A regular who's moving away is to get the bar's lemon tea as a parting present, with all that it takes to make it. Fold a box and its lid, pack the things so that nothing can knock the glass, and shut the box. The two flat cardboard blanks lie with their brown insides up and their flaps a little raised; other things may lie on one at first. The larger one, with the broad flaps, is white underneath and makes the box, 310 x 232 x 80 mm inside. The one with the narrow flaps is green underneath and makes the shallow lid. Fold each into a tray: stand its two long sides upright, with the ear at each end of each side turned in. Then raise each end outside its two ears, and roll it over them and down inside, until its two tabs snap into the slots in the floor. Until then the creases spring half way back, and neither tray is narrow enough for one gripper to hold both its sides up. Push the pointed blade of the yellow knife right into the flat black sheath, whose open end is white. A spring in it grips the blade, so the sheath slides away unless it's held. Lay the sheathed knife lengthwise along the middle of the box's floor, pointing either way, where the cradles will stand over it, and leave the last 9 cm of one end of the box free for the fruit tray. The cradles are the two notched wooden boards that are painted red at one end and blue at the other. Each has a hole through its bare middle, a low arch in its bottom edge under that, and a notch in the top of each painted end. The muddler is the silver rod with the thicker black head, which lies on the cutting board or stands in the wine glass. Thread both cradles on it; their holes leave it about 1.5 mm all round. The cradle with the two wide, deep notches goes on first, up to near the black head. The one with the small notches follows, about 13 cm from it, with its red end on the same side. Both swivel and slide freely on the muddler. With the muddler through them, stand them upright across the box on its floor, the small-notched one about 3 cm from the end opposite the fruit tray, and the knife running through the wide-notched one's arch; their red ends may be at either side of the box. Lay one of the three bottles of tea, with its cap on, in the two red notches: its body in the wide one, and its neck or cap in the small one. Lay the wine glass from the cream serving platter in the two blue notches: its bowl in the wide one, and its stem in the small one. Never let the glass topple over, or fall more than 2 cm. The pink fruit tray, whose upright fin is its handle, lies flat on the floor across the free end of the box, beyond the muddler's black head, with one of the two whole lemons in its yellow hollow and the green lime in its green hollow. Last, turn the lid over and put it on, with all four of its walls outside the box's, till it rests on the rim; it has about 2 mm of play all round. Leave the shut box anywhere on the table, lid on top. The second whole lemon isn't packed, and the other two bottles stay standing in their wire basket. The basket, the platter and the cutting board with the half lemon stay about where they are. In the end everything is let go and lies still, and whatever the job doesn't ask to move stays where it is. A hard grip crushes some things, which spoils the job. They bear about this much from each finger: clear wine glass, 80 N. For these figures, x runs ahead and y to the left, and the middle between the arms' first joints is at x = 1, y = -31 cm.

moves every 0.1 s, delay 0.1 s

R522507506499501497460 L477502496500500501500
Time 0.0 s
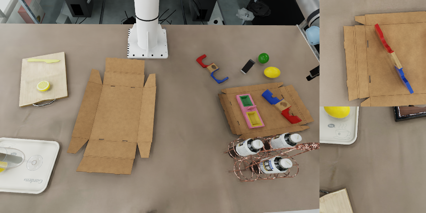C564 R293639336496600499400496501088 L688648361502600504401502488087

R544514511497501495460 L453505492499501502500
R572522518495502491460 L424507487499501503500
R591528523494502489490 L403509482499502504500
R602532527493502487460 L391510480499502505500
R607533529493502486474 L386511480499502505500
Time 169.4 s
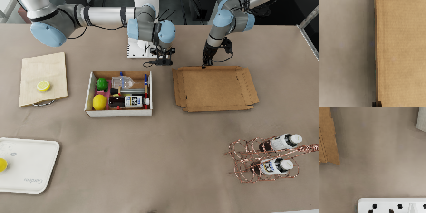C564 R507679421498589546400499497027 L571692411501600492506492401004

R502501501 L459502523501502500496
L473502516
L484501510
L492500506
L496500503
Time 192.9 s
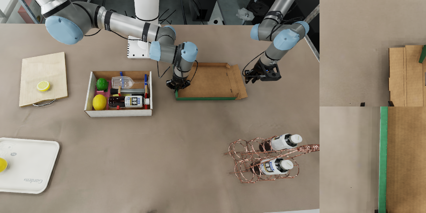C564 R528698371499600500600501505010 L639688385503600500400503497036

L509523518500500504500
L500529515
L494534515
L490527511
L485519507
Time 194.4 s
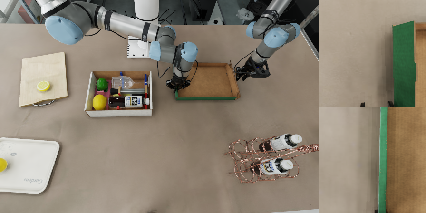C564 R528698371499600500600501505010 L625691390500600500400500497035

L463501499
L470511499
L480523500
L487532500
L494528500
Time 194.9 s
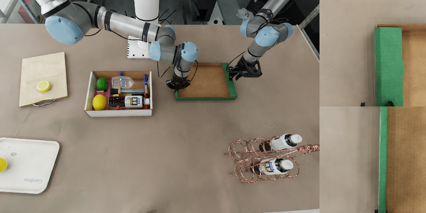C564 R528698371499600500600501505010 L615691389500600500400500497035

L497521500
L499513500
L499508500
L499504501
L499502501
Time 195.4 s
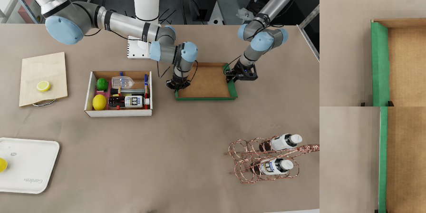C564 R528698371499600500600501505010 L614697389500600500400500497035

hold
hold
hold
hold
hold
L501498500500500500464
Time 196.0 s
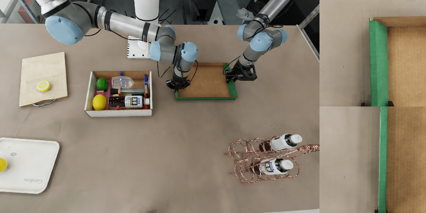C564 R528698371499600500600501505010 L614698390500600500400500497035

L502496500500500500464
L502497500500500500464
L503498500
L503499499500499499476
L501500499500500500489
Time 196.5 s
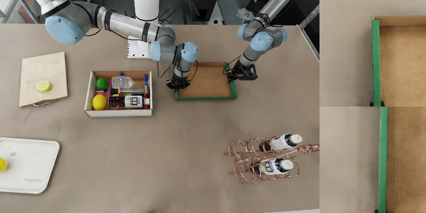C564 R528698371499600500600501505010 L614697390500600500400500497010

L501500499500500500490
L501500499500500500490
L501500499500500500490
R501500500 L500497499500500500540
R501500501 L500493499500500500540
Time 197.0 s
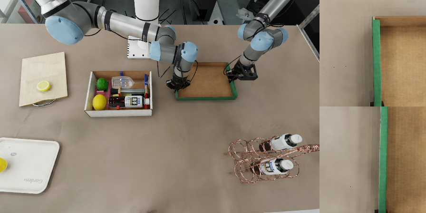C564 R528698371499600500600501505010 L614697390500600500400500497010

L501480500500500500540
L501467500500500501540
R500495501 L506455501500500505540
R500491501 L510446501500500508536
R500472501 L519434502499500516521
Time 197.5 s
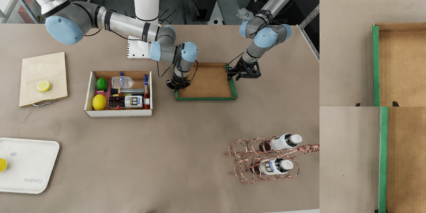C564 R528698371499600500600501505010 L615690389499600500400499497049

R501453500 L527425503499500523520
R500433500 L536417503499500533515
R499419498 L542412504498500540500
R496421499 L540423504498501547500
R495426499 L534436504498501548500
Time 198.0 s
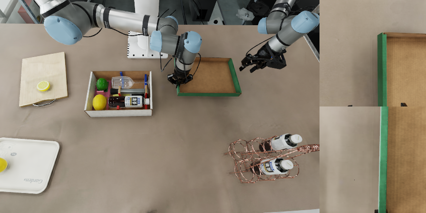C564 R529683371499600500600501505010 L623668389472596499404472496069

R496445500 L527454506498501540500
R487453500500501498491 L509465503498503537500
R488468500 L501476503499503529500
R480468500500503497491 L487480499499504529500
R482479500500502498491 L484484499500504525500
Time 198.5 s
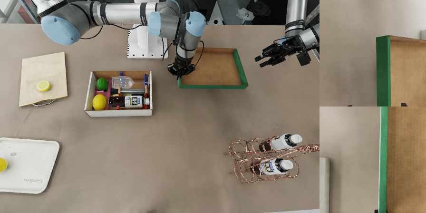C564 R527666371500600500600500504010 L628654388435576497424435498070

R464481501500505496491 L464483492501506530500
R447484503500507494491 L446482485501508534500
R425485504500509491491 L425478476502510537500
R409485505499511490491 L409473470502512538500
R404486506499512489491 L404472469503513536500
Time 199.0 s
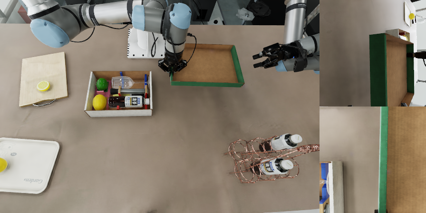C564 R515661372505600500600495499010 L616648384414552501448414502070

R405488506499512489491 L404472469504513532500
R418491505499510491491 L418477474504511527500
R432493504499509492491 L431483479504509521500
R456496503499506495491 L456490488503506514500
R476497501500503497491 L476495494502503508500
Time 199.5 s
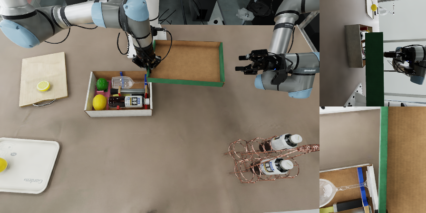C564 R489658374515599498598485488010 L590641375404523513478403503070

R489498500 L489499499501502504500
R496499500 L495500500
R498499500 L498501501
L498501501
L498501501
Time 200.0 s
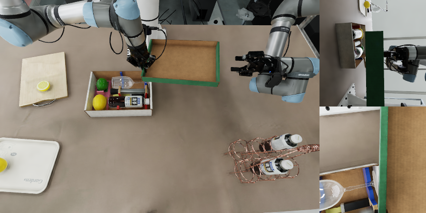C564 R485658374517599497598483486010 L586640374403518516483402503070

L498500501
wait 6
L483502503500500501500
L465504507500499502500
L450506509
L441508511500499503500
